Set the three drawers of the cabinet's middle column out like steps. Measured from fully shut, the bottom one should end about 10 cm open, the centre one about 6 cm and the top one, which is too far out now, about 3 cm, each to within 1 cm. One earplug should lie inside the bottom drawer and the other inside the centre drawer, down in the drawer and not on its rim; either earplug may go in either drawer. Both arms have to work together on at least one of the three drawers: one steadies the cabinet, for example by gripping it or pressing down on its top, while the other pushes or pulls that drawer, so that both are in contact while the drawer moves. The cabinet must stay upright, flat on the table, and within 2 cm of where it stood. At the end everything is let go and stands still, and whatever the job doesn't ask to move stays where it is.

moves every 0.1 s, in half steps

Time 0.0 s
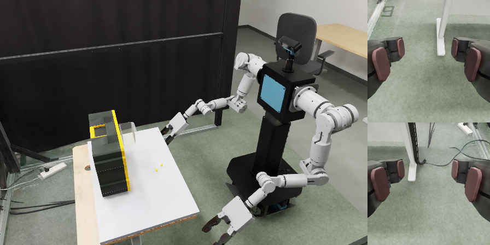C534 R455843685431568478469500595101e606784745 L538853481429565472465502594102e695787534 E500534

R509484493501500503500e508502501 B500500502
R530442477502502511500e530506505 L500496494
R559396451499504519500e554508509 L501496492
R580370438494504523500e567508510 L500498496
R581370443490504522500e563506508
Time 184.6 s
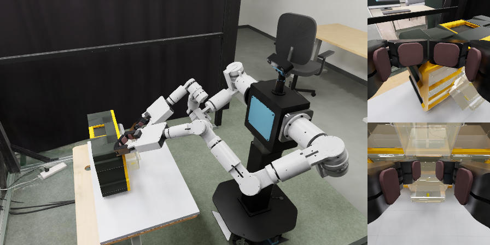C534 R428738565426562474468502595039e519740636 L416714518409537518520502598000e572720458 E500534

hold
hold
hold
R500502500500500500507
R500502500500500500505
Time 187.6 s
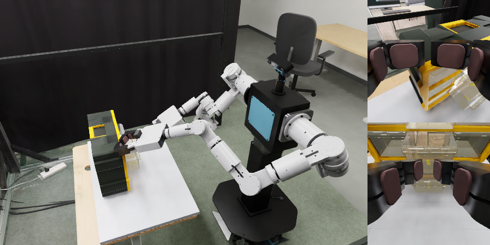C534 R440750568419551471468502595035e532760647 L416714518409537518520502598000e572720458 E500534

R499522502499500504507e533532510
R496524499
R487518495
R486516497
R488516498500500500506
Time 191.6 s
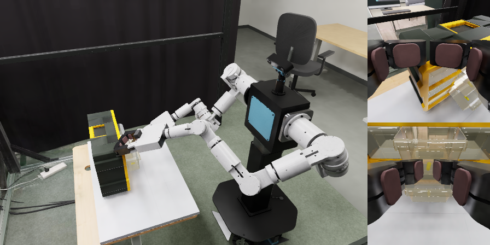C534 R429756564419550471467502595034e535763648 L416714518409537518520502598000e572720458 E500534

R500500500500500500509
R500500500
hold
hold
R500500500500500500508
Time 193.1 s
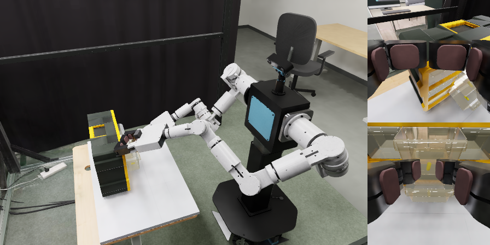C534 R429756564419550471467502594037e535763648 L416714518409537518520502598000e572720458 E500534

hold
hold
R500500500500500500506
R500500500500500500507
hold
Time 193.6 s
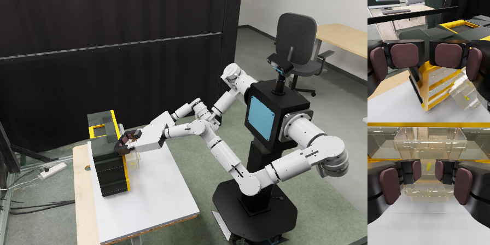C534 R429756564419550471467502594034e535763648 L416714518409537518520502598000e572720458 E500534

hold
hold
R500500500500500500506
hold
hold
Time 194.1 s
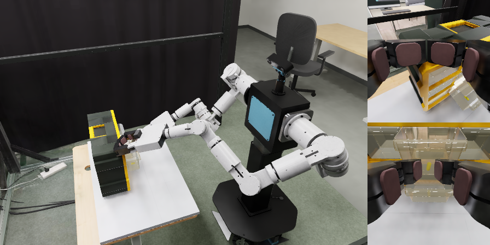C534 R429756564419550471467502594032e535763648 L416714518409537518520502598000e572720458 E500534

hold
R500502500500500500507
R500500500500500500505
R500500500
hold
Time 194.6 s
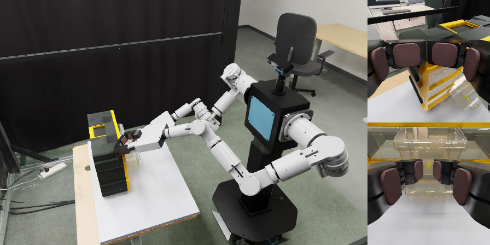C534 R429756564419550471467502594031e535763648 L416714518409537518520502598000e572720458 E500534

R500502500500500500505
R500500500500500500507
hold
hold
hold
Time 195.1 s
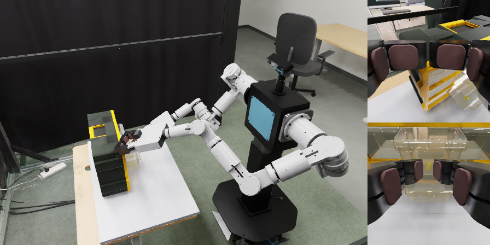C534 R429756564419550471467502594034e535763648 L416714518409537518520502598000e572720458 E500534

R500500500500500500508
R500502500
hold
hold
R500500500500500500505
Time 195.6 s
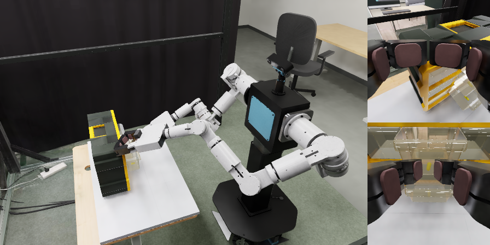C534 R429756564419550471467502594036e535763648 L416714518409537518520502598000e572720458 E500534

R500500500500500500506
hold
hold
R498500499
R496500499500500500508
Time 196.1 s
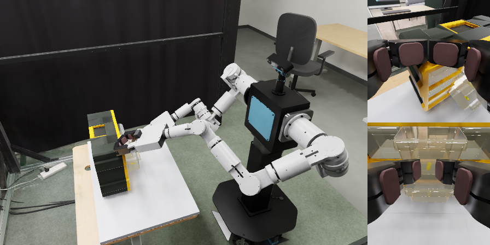C534 R429756564419550471467502594039e535763648 L416714518409537518520502598000e572720458 E500534

R502502501
R508500503
R517500506499500502500
R524500509499500504506
R524502509499500504507
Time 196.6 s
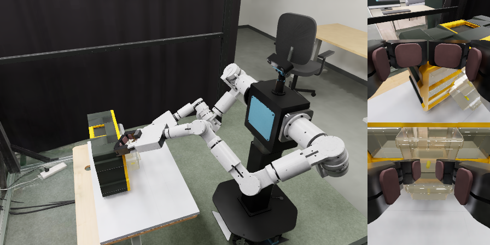C534 R432755566418548470467503594039e537765649 L416714518409537518520502598000e572720458 E500534

R523502506
R521502507499500502500
R511502504
R511504504499500502508e520514499
R513502505499502504500e525518501
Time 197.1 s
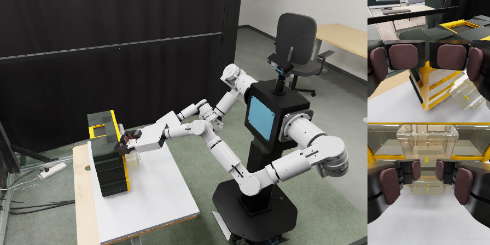C534 R436756568416546471468502595038e541768651 L416714518409537518520502598000e572720457 E500534

R516504504
R516504504499500502500
R512502502499498504507
R511504504499500502505
R509504505e520512497
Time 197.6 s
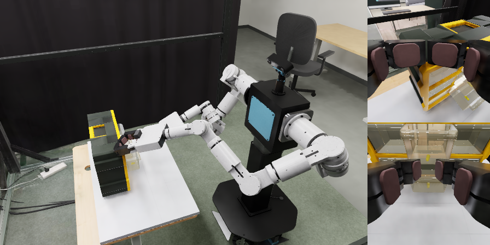C534 R440756569415544470468502595034e545771653 L416714518409537518520502598000e572720457 E500534

R508502501499500502500e523514495
R510502501499500502505
R508502503499500502507
R506500502
R506502502
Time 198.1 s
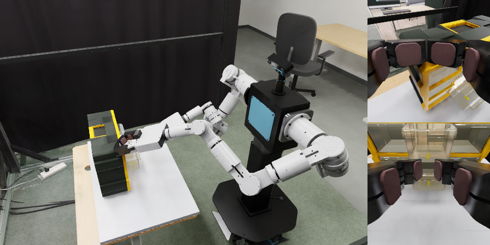C534 R442756569415543470468503595032e549773652 L416714518409537518520502598000e572720457 E500534

R506502502
R506500502499500502507e518510498
R504500501e520510497
R506504502
R506502500
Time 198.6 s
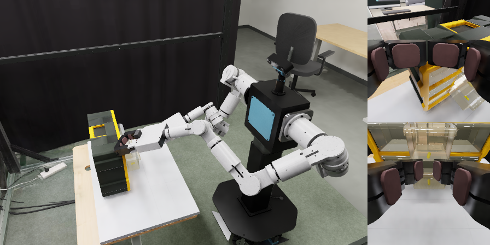C534 R444757569414542470468502595033e551775652 L416714518409537518520502598000e572720457 E500534

R504502501499500502507
R504502501499500502506
R506502500
R504500501
R504500501
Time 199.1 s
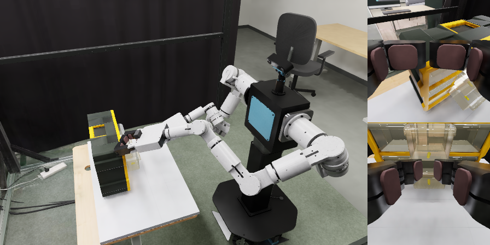C534 R445757570414541470468503595036e553776653 L416714518409537518520502598000e572720457 E500534

R504500501499500502506e518508496
Re517508495
hold
hold
R500500500500500500508
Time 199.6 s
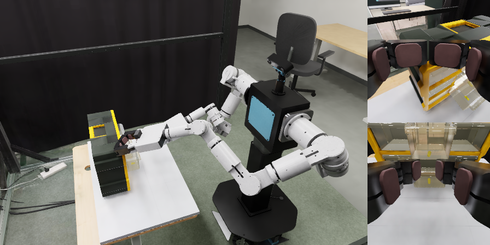C534 R445757570414541470468502595039e555777653 L416714518409537518520502598000e572720457 E500534

hold
hold
hold
R500500500500500500507
hold
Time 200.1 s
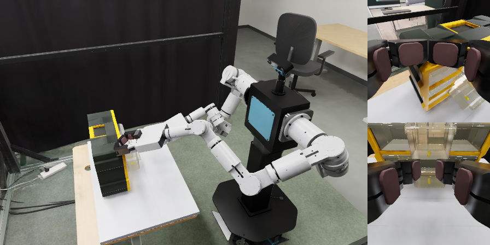C534 R445757570414541469468502595038e555777653 L416714518409537518520502598000e572720457 E500534

hold
hold
R500500500500500500506
R500502500500500500506
hold
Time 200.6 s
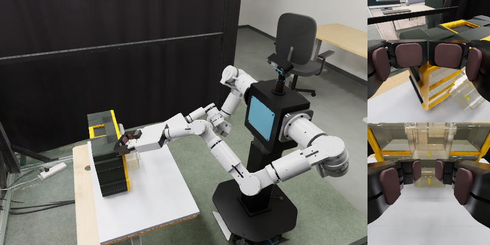C534 R445757570414541469468502595035e555777653 L416714518409537518520502598000e572720457 E500534

hold
hold
R494502504497502501508e504502506
R479506518492510506500e519512519
R469516533488516510500e540522538
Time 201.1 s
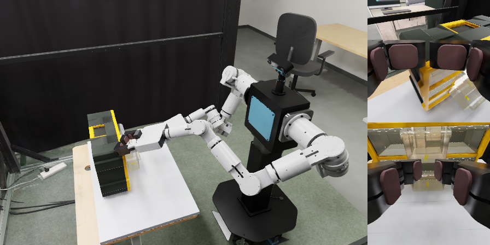C534 R442757572411536472472506596032e558778656 L416714518409537518520502598000e572720457 E500534

R470526536488516517500e557528554
R484534526488510521508e568528565
R504542508493502521505e571522568
R523548489496496516500e564516557
R531546479498492512500e551510546
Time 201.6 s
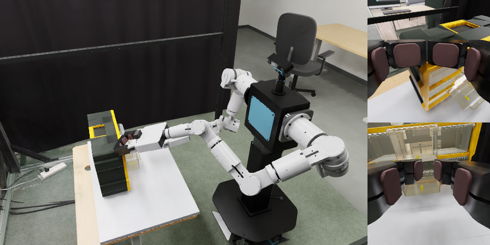C534 R441764575405516473475512596031e574784671 L416714518409537518520502598000e572720457 E500534

R523534483500494506500e532504529
R510520495502498501507e512502508
R502506501
hold
hold
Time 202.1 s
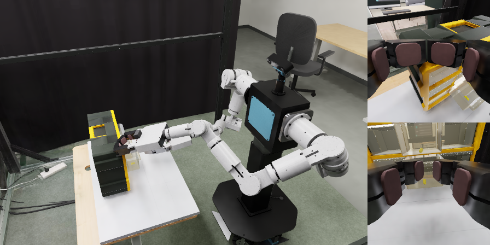C534 R443768574405515472473511596033e578784674 L416714518409537518520502598000e572720457 E500534

R501500498500500500508
R500500500500500500505
hold
hold
R500500500500500500505
